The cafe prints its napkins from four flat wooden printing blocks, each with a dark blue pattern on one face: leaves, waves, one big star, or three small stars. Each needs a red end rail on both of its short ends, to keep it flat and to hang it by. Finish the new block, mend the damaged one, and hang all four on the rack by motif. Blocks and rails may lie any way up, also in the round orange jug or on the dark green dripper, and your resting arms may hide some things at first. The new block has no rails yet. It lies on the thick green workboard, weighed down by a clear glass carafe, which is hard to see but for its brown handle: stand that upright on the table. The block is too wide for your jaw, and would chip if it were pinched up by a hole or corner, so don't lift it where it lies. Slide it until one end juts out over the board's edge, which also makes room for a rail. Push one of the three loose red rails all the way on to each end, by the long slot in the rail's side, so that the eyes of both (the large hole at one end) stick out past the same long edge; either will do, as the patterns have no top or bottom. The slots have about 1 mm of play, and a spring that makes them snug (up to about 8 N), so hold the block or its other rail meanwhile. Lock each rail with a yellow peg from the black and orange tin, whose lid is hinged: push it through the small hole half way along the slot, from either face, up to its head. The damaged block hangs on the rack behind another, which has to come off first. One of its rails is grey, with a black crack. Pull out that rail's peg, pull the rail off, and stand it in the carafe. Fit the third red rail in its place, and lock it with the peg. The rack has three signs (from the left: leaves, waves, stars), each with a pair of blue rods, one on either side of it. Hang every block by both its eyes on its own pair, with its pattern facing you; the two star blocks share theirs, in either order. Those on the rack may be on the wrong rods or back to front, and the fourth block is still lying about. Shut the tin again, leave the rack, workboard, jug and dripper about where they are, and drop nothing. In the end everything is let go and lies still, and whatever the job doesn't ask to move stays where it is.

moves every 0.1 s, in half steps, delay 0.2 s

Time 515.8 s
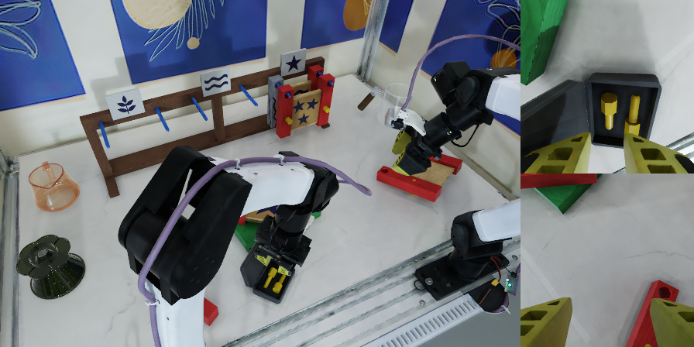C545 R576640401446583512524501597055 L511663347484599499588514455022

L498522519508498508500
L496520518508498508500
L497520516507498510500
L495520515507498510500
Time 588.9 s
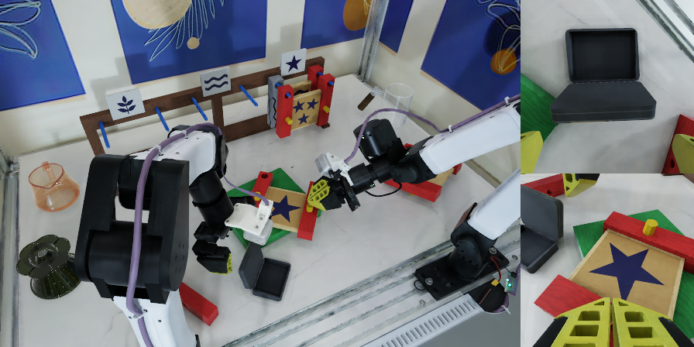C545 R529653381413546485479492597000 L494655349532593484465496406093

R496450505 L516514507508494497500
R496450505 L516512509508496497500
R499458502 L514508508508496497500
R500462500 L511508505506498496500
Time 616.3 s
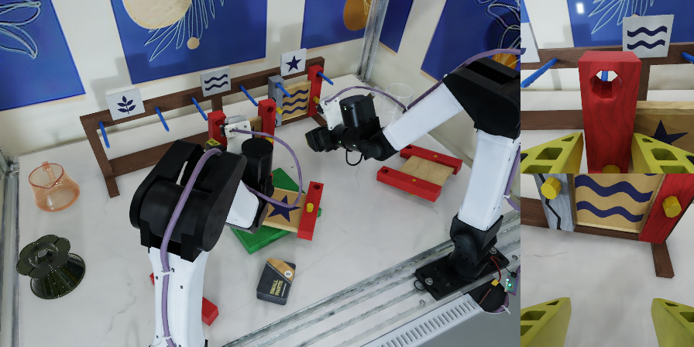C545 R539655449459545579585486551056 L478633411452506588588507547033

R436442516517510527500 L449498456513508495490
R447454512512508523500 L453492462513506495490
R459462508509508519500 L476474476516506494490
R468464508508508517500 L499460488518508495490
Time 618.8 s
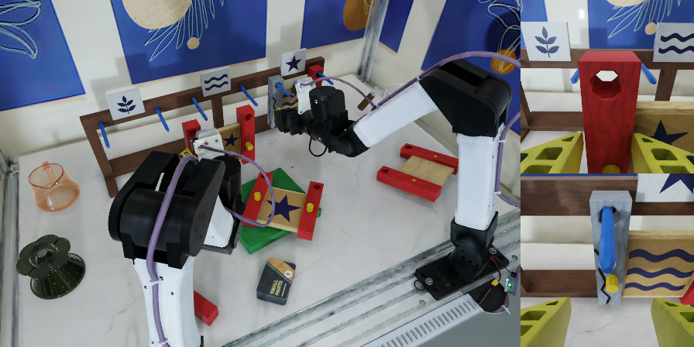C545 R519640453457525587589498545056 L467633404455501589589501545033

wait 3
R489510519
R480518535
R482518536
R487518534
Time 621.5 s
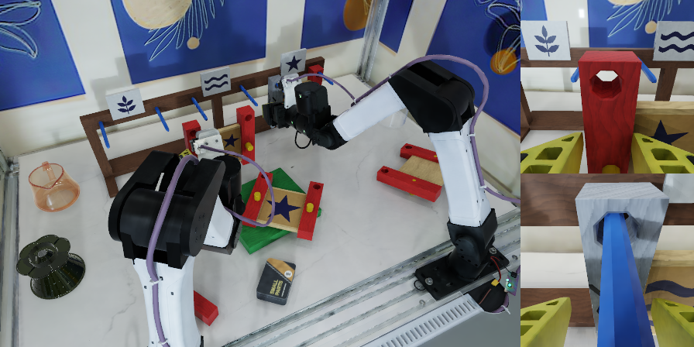C545 R512644465456524587589498546056 L467633404455502589589501545033

R501504498
hold
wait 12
R502502501500500500460
R502502501500500500460
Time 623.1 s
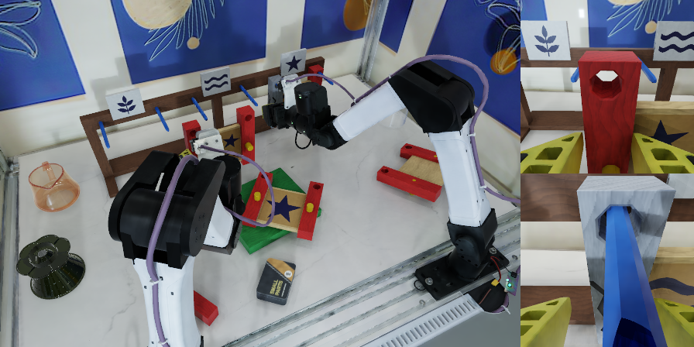C545 R512645465456525586589497546056 L467633404455502589589501545033

R500502500500498500464
R501502498500498500468
R499502497500498500468
R499502497500498500468
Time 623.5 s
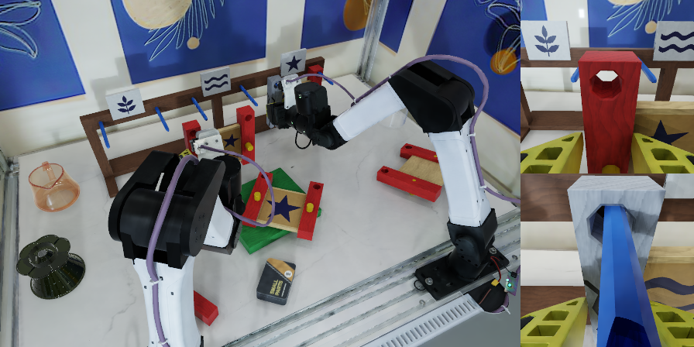C545 R512645465457525587589497545033 L467633404455502589589501545033

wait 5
R501500498
R501498498
R503496497
R505494493
R507494490
R507494488
R515494476
R521494468
R526494461
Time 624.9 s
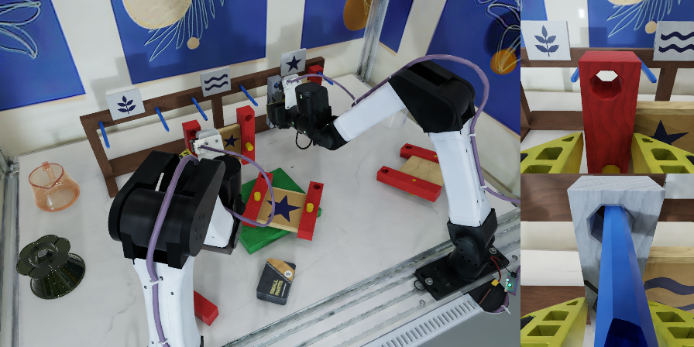C545 R512645465456524586589497546033 L467633404455502589589501545033

R526494461
R526494457
R524494456
R525494454498506499490
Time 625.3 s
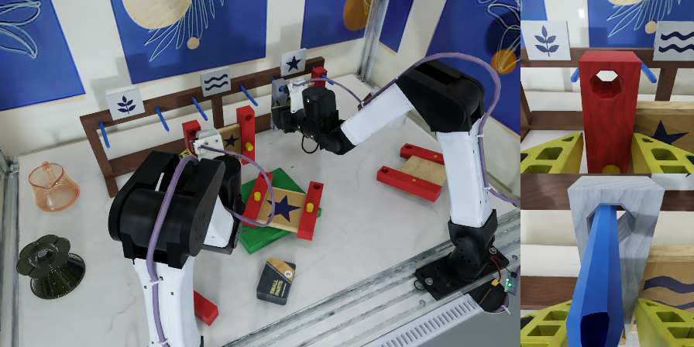C545 R515645460454524586588497548033 L467633404455502589589501545033

R525494454498506499490
R526494455498508499490
R528494456498508499490
R527494457498510499490
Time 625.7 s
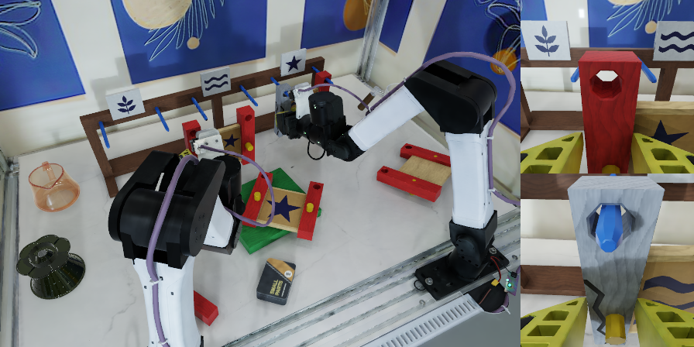C545 R518645454453524585587497549033 L467633404455502589589501545033

R527494457498510499490
R527494457500510500490
R530496456500508500490
R532490453500508500490
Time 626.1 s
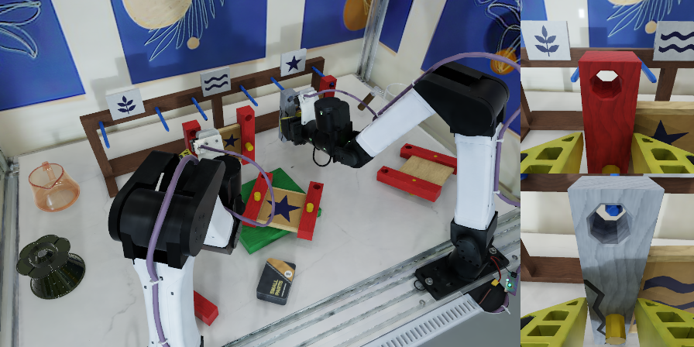C545 R521645448453525585587497549033 L467633404455502589589501545033

R533486449497508501490
R537470455497510503490 L522486514
R539450467499510506490 L547472527
R541404487509512515490 L564458539
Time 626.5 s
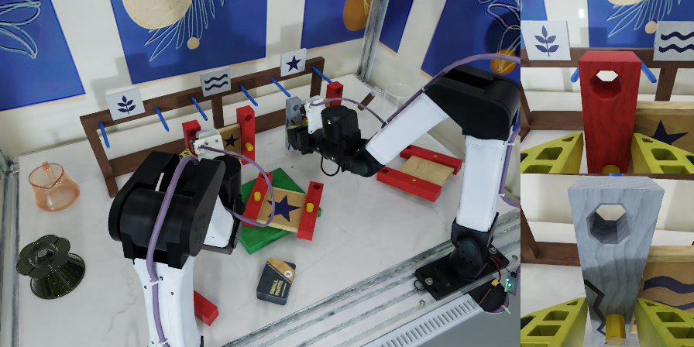C545 R525649440454530583586494550033 L467633404455502589589501545033

R528396501514512519490 L550466531
R544394515514512519490 L545480526
R562398523511512516490 L547496527493492501490
R585398526509510515490 L560494537493492501490
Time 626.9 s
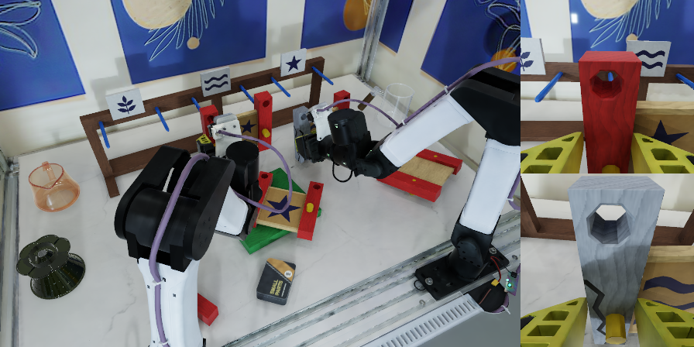C545 R530649435455537581586493551033 L477626409458499591591499542033

R561402525512510516490 L549498528493494501490
R556414522511506514490 L550508526493494501490
R559430519509502510490 L549518528492492503490
R576436520508500508490 L562522538493492501490
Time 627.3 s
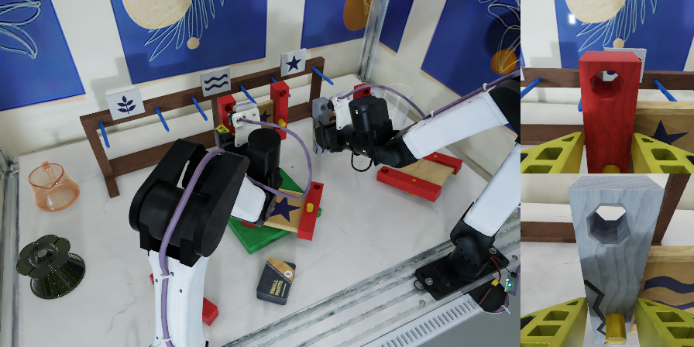C545 R542644437459540582588495547033 L487623414458499591591498542033

R560428522514504508490 L552520527495494502490
R554428521516500507490 L554516526495496502490
R554430521516498507490 L553514528495494502490
R571432522515496506490 L565516537495494502490
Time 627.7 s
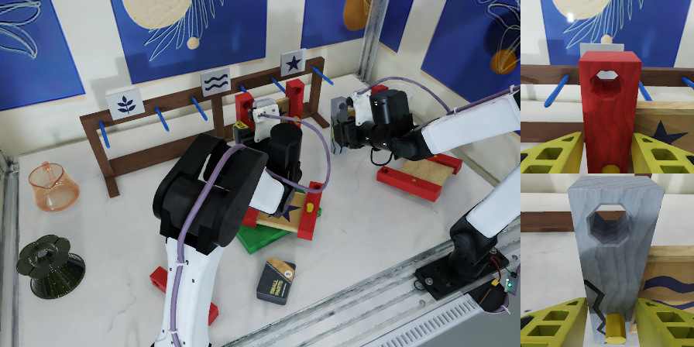C545 R554645439461547580589498545033 L496625419457500590590499543033

R557426525517500505490 L552516527495494502490
R549426522518496504490 L555524524494496504490
R552428521518494504490 L553530528494494504490
R568428525518494504490 L565530535494494504490
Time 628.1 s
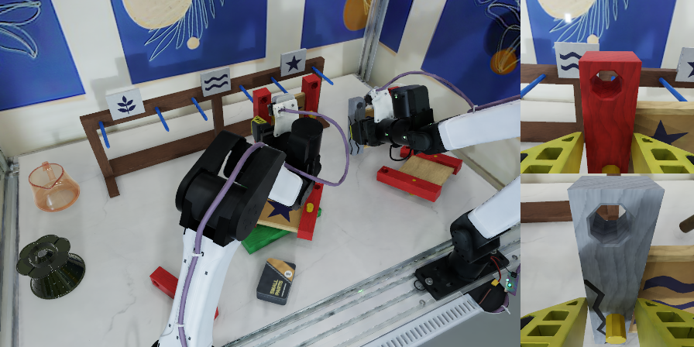C545 R566646441463552577590500544033 L506625424457499590590498543033

R553422528523498503490 L552528525491496505490
R548420525523494501490 L553534523491496505490
R551420522522492501490 L552542527493494506490
R564416528522494501490 L555548535494494504490
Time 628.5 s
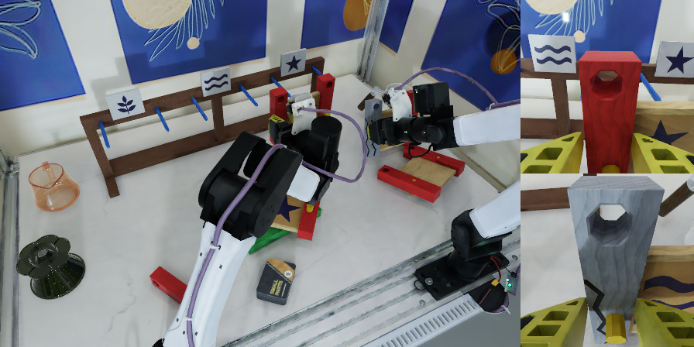C545 R577648442463557574590503543033 L515627429457499590590497543033

R554412530526496500490 L546548525490496507490
R522410529529494499490 L533546523490498507490
R500410526531492498490 L522540525493496506490
R494410528531494498490 L516538529494496504490
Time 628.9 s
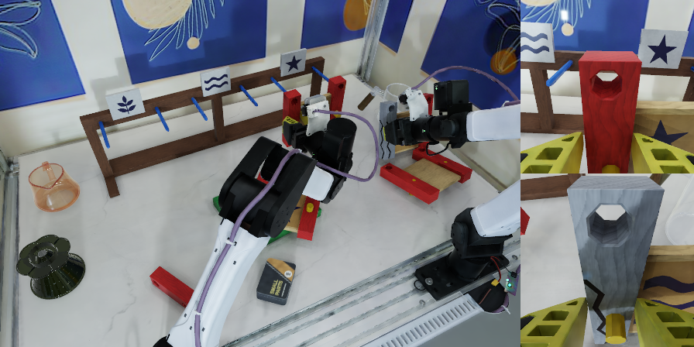C545 R587649441463560571590505543033 L524632433456499590590497544033

R493408530532496501490 L513540525493496506490
R494408533532496501490 L508534517490496507490
R494408533532498501490 L502528516493496506490
R495414531532498501490 L497522516493496506490
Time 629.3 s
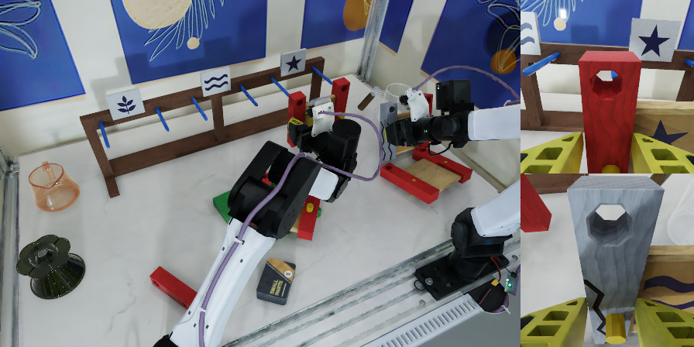C545 R587649441461561570589505545033 L527636437456499590590497544033

R499438523526500500490 L494520519493498506490
R501466518515500500490 L496524520493498506490
R501486512509500500490 L492526523493498506490
R500492509 L490526524493498506490
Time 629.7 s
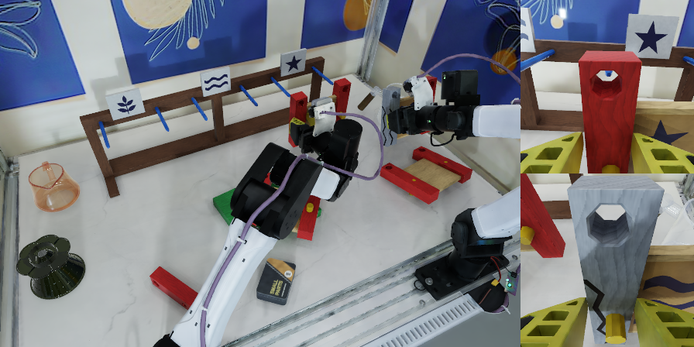C545 R587639444460552575589501546033 L528636439456499590590497544033

R499496506 L489526519492498508490
R500498504 L492522514493498506490
L497520512493500506490
R502504501 L498518510493500506490
